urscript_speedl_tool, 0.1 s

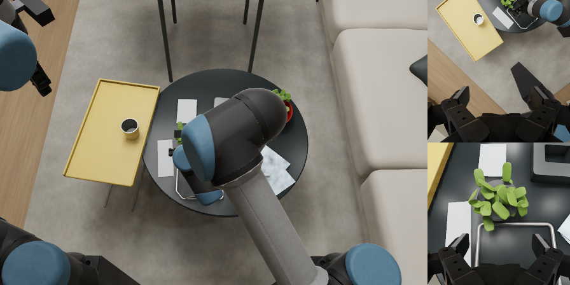R -64 1181 586, 0 87 50, 100 0 0, 85. L -349 581 447, -2 100 0, 73 1 -69, 85. Camera 1284, 2 88 47, 100 -2 0

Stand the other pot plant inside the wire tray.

speedl(in_tool([0.009, 0.001, -0.011, 0.00, 0.00, 0.00]), a=5) # right
rq_move(1) # right
speedl(in_tool([0.000, 0.000, 0.000, 0.00, 0.00, 0.00]), a=5) # left
rq_move(0) # left
